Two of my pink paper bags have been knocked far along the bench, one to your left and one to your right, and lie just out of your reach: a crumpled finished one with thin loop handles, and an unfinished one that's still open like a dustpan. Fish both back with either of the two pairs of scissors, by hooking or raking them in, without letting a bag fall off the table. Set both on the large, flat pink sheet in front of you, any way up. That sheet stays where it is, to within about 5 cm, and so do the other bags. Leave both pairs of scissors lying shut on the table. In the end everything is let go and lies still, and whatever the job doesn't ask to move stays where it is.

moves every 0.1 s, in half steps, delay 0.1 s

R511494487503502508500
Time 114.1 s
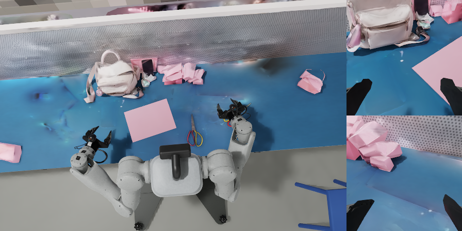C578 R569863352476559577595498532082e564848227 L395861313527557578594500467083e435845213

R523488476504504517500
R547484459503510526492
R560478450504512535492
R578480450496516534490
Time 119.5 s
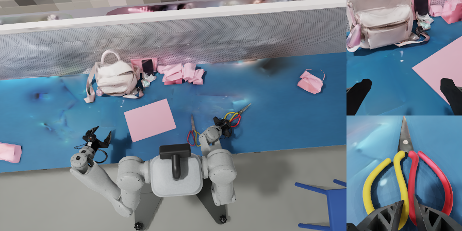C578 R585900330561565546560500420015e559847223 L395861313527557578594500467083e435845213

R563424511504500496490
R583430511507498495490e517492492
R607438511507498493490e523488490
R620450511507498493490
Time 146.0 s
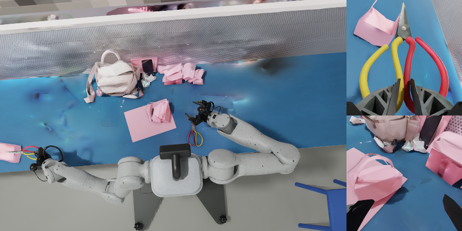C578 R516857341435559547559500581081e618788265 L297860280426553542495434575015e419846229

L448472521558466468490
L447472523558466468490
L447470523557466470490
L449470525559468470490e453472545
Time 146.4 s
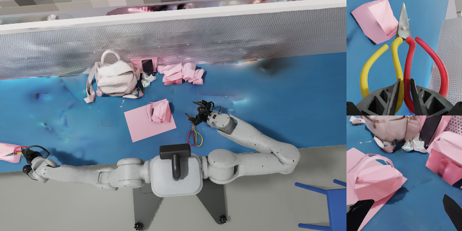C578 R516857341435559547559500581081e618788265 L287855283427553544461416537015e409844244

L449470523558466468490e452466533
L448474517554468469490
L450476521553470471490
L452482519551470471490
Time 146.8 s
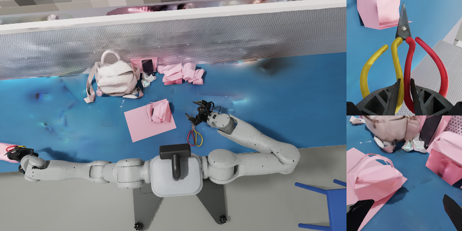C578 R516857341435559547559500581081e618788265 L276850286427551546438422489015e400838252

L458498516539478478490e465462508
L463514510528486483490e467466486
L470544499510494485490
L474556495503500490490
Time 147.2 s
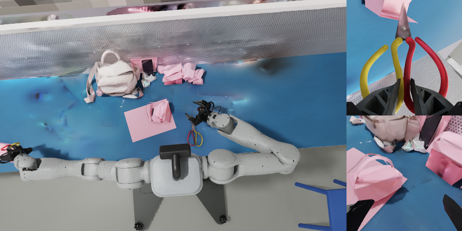C578 R516857341435559547559500581081e618788265 L268852288428550548431439461015e393830255

L482544498501502494490
L488530499e484480476
L500506502501502494490e491488471
L515504496497504490490
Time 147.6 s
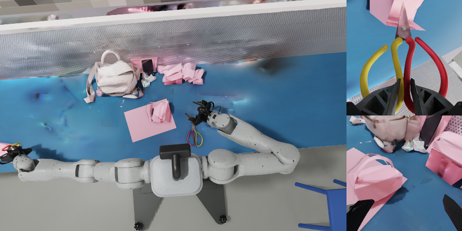C578 R516857341435559547559500581081e618788265 L264859288431552550428444460015e389825253

L526488503498506484490
L538482506500508478490
L547478509500510482490
L555484510498510484490e511514469
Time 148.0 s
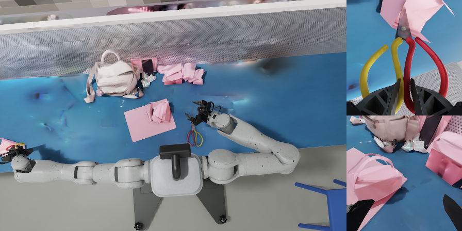C578 R516857341435559547559500581081e618788265 L272857289443563553418455464015e389825249

L571494514495514489490e524532460
L583504511490516495490
L593510514492516495490
L597508516494518497490
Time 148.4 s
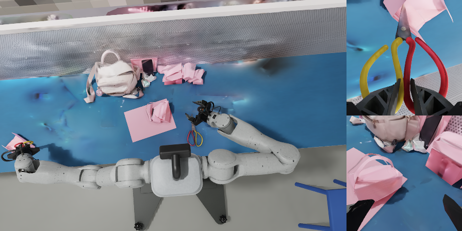C578 R516857341435559547559500581081e618788265 L289855293453568556412460474015e395831243

L597506516494518497490e545536451
L597506516492516497490e543526440
L599512511488518499490
L599512513492518497490
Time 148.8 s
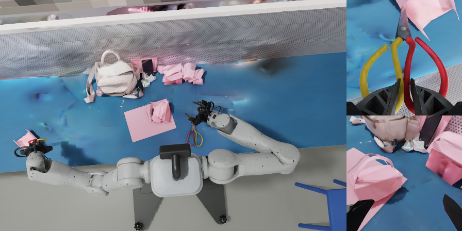C578 R516857341435559547559500581081e618788265 L306854296460570559409461485015e402838236

L599508517494516497490
L599506517494518497490e533502439
L599506517492518497490e527492431
L596512508488518499490
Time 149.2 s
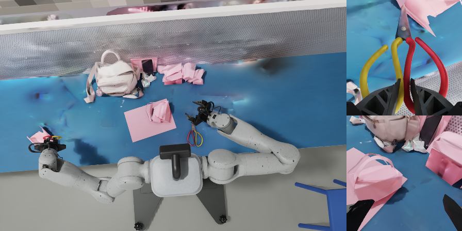C578 R516857341435559547559500581081e618788265 L326854300468572561407462497015e410841228

L585510511492516499490
L571508510494512497490e517486456
L550506507496508498490e505476452
L530508499494506499490
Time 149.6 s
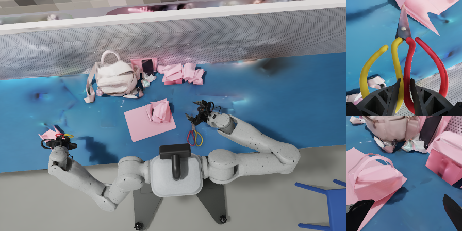C578 R516857341435559547559500581081e618788265 L342855303475575561407463507015e414840219

L514506497
L506504499
L504504500
L504502500
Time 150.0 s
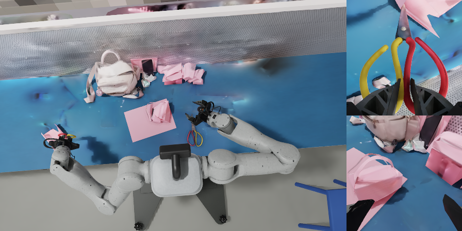C578 R516857341435559547559500581081e618788265 L345855303476576560407464509015e414837216

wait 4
L502492500500504502490
L504480500497508506490
L506454501493514511490e472464477
L510434501490520517490e461448472
L512448497485528525490
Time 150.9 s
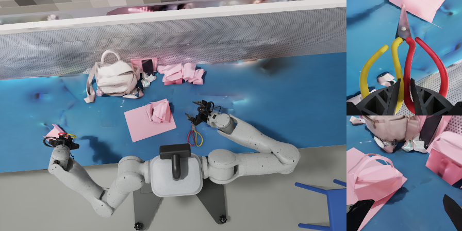C578 R516857341435559547559500581081e618788265 L347849303477577560410460518015e411834214

L514468497481532530490
L519504496476536536490
L521532496473542541490e505460456
L527556493469544543490e512454447
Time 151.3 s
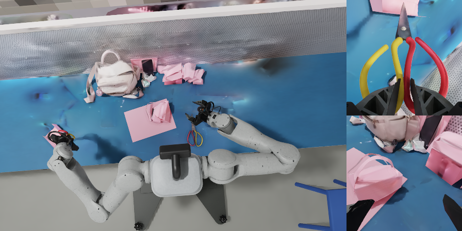C578 R516857341435559547559500581081e618788265 L350845303473579555430444545015e408826208

L528568487465546545490
L530570487467548545490
L529568489467546545490
L532570487467546545490
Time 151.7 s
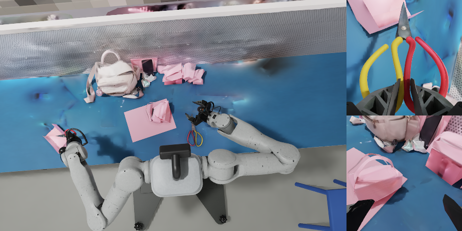C578 R516857341435559547559500581082e618788265 L354857302462579548472441576015e410818199

L533570491467548545490
L533570489467546543490
L533568491467548543490
L533568491467548543490
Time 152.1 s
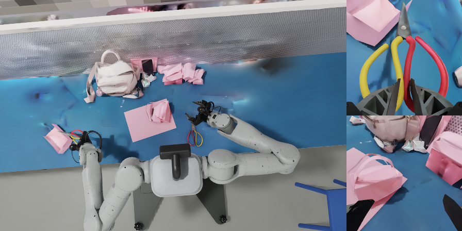C578 R516857341435559547559500581082e618788265 L359870301450574545519459589015e410809195

L533570491467548545490e483490508
L529572493470542539490e489508513
L526572497477534532490
L516572502486524521490
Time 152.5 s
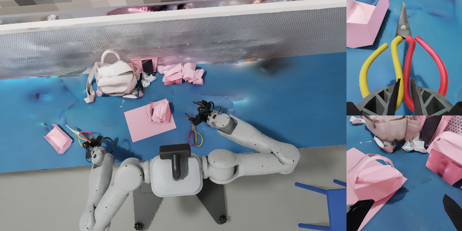C578 R516857341435559547559500581082e618788265 L365886299442566547558494581015e405807197

L510580501491514509490
L502564502497506506490e504542517
L501550506e513542511
L500534504
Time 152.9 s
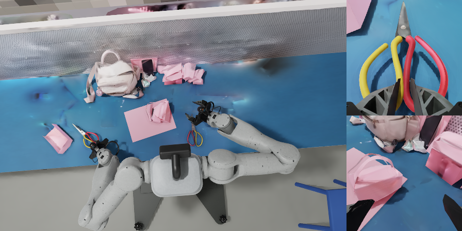C578 R516857341435559547559500581082e618788265 L367900299442566548563500577015e403811201

L498518504
L498506504500500500517
L498500504500500500517
L498500502500500500513
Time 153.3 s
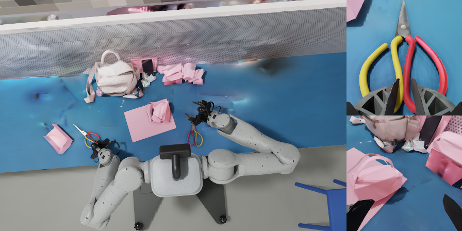C578 R516857341435559547559500581082e618788265 L367902299442566548563500577024e404814202

hold
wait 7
L500486500
L500472500
L492448495
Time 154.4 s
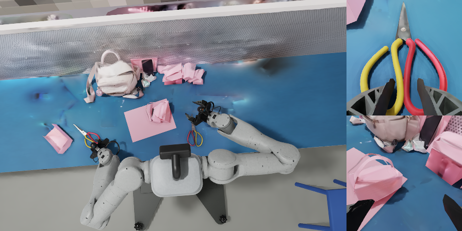C578 R516857341435559547559500581082e618788265 L366899299442566548563500577031e404812201

L483430490
L446434474498504498500
L416446459497508494500e535460457
L391450444492506495500e542478460
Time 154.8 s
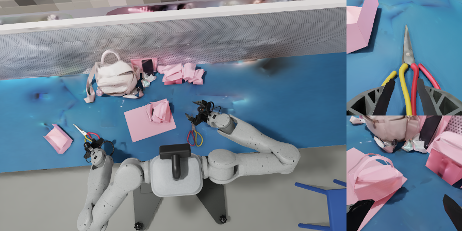C578 R516857341435559547559500581082e618788265 L360888298446568550567498575031e404804197

L384450441496502496500
L385448448496504496500
L387452446494504495500e502496498
L400456455496504498500e502516504
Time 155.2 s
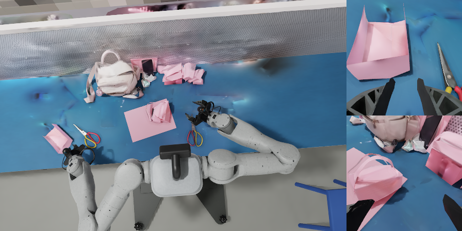C578 R516857341435559547559500581082e618788265 L336877287454573550571498570031e408799193

L411460464500502496500
L440472476
L461482484e499524508
L485496492e508530503
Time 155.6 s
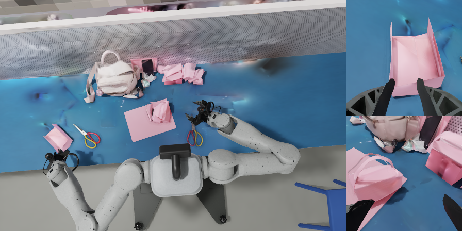C578 R516857341435559547559500581082e618788265 L323872281456574550572497569031e406800194

L492494501
hold
hold
hold
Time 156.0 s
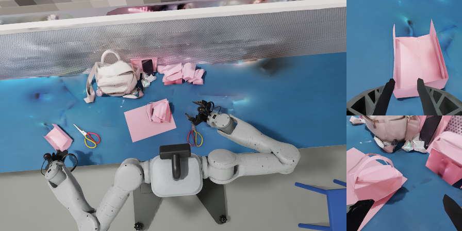C578 R516857341435559547559500581082e618788265 L322871281455574550572496569031e407803195

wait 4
L493514505
L485526508
L470552519
L455570527e464544551
L456572532e464548557
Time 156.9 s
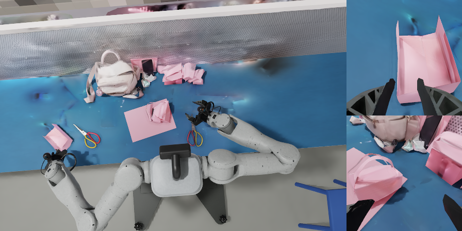C578 R516857341435559547559500581082e618788265 L316881283455574550572497569031e402806200

L460562538
L468550537
L472542535
L481526526
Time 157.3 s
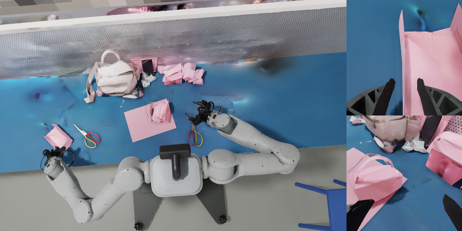C578 R516857341435559547559500581082e618788265 L309891288455574550572496570031e397812209

L488516517
L495508510498500500469
L498502504498500500469
L500498502500500500484
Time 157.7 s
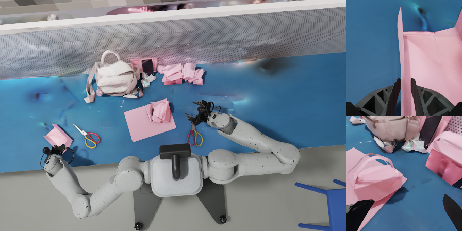C578 R516857341435559547559500581082e618788265 L307894291455574550572496570011e395814213

hold
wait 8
L502488500
L506476501
L520458502
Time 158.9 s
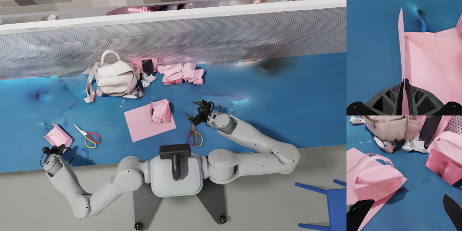C578 R516857341435559547559500581082e618788265 L308893291455574550572496570005e395813212

L532446501
L548446503
L560454504
L550470505e533512473
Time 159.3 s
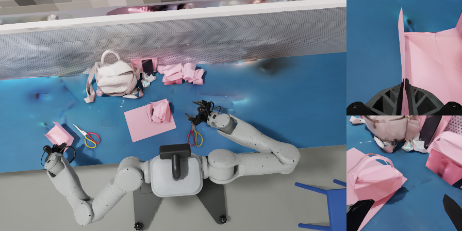C578 R516857341435559547559500581082e618788265 L315882292455574550572497570005e399812206

L530480503e522512484
L512490503
L504496502
hold
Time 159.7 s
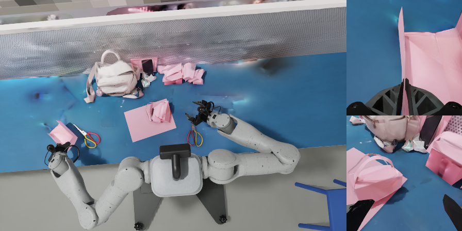C578 R516857341435559547559500581082e618788265 L321879293455574550572496570005e403813202

hold
L516498504500504500496
L531498509500506502496
L566496519500514504496
L598494526502522504496
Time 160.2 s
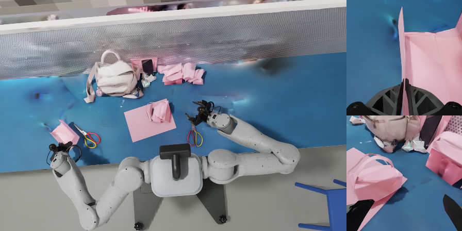C578 R516857341435559547559500581082e618788265 L328878296457573552575498566005e405812200

L622494529500524502496
L630498530500524502496
L633502534500524502496e541508476
L634506530498522500496e540514482
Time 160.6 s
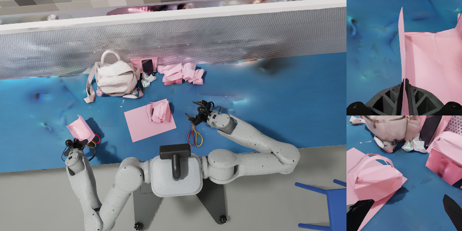C578 R516857341435559547559500581082e618788265 L350877302464573559585499553005e411811195

L633506534502518498496
L633508534502518498496
L635514532498518496496
L635514532498516496496
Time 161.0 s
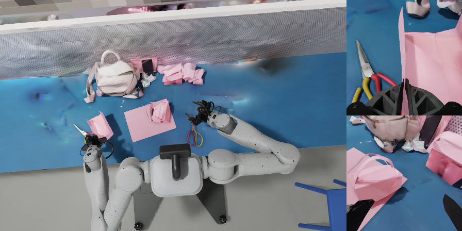C578 R516857341435559547559500581082e618788265 L377878308472573563591500541005e417814192

L635514532500516496496e520530504
L637514535500518496496e519536510
L635514536501516494496
L635512536501516494496
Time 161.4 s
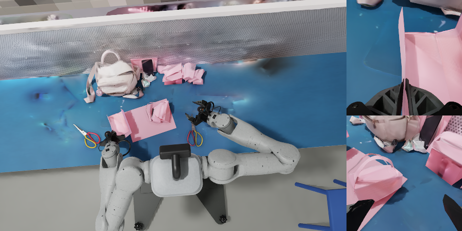C578 R516857341435559547559500581082e618788265 L404882314481574564595499530005e420819194

L604526529502512496496
L572536524502508498496
L539546512
L521542510
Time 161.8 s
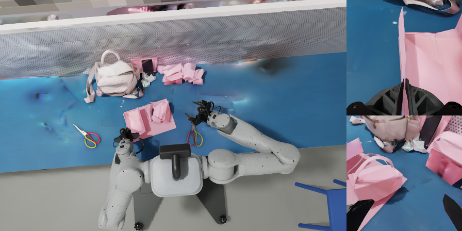C578 R516857341435559547559500581082e618788265 L423888319486574565597497524005e420825198

L508532503
L504520502
L502508502500502500521
L502502502500502500521
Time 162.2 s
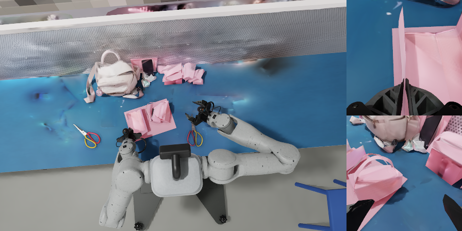C578 R516857341435559547559500581082e618788265 L425894319487575565597497523010e421827200

L500500502500500500514e508504499
Le508504499
hold
hold
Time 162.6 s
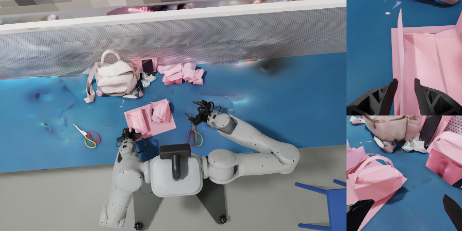C578 R516857341435559547559500581082e618788265 L425894320487575565597497523024e421828200

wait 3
L500484496
L501468494
L491444491502502500506
L479430490504502500506
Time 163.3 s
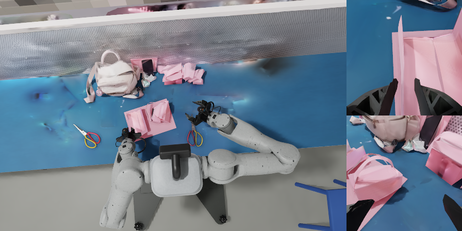C578 R516857341435559547559500581082e618788265 L424889319487574566597496523026e421826198

L434434499508508505527
L394444509511514507525
L376452509513514511534
L383458506511514509522e477462493
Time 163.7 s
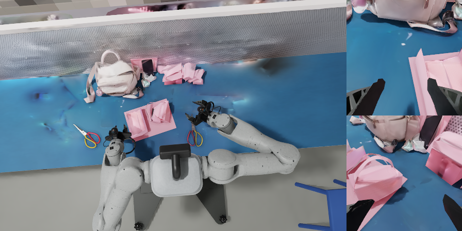C578 R516857341435559547559500581082e618788265 L407874321492567574599497514065e416816195

L417472501505510507518e490482497
L443480502505502507508
L478492502
L492500497
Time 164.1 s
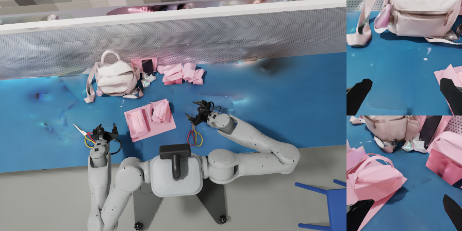C578 R516857341435559547559500581082e618788265 L395870322493564577600500509082e413813194

hold
hold
hold
hold
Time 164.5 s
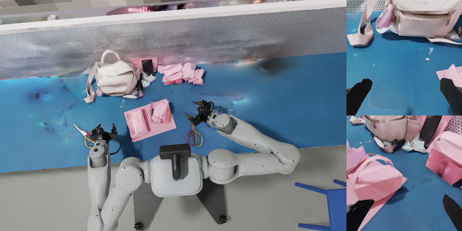C578 R516857341435559547559500581082e618788265 L395870322493564577600500510082e413812194

hold
hold
hold
hold
